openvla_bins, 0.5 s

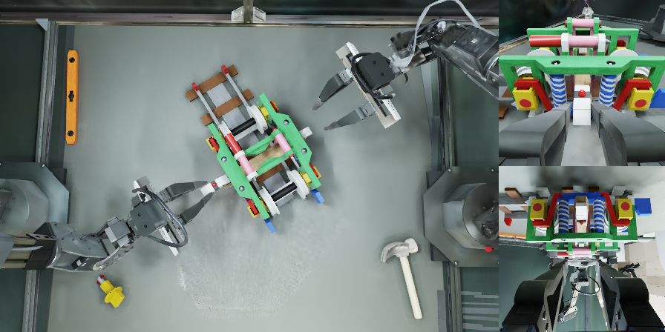R 131 -88 702, -75 50 44, 51 85 -11, 34. L -84 48 752, 82 -46 33, 52 85 -11, 15. Camera 845, 1 -13 -99

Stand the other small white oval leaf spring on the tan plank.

128 128 128 128 128 128 137 137 122 129 128 128 128 0
